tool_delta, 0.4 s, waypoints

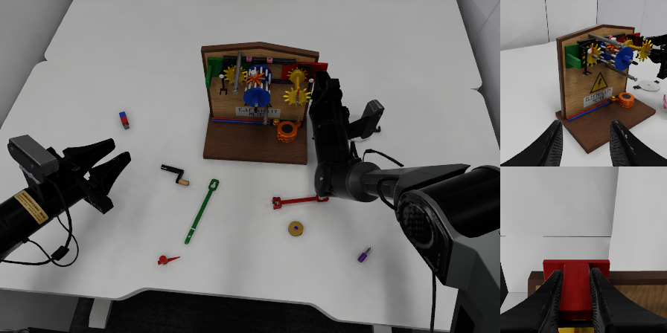R 140 520 492, -2 0 100, 0 100 0, 18. L -216 481 304, 62 17 76, 77 -1 -63, 32. Camera 702, 0 87 50, 100 0 0

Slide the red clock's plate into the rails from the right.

R481500502500501500482 L499500500500500500501
